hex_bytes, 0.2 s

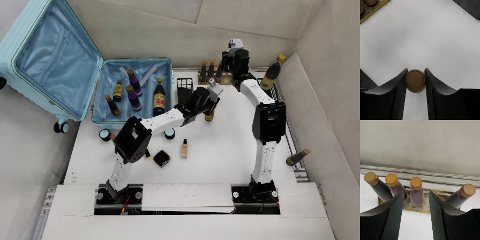R 236 746 793, -15 25 96, 99 0 15, 38. L 156 811 556, 66 43 62, 68 1 -73, 26. Camera 953, -1 87 50, 100 1 0

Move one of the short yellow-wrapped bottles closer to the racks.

8008008008008008009937FF803804800800800FFF
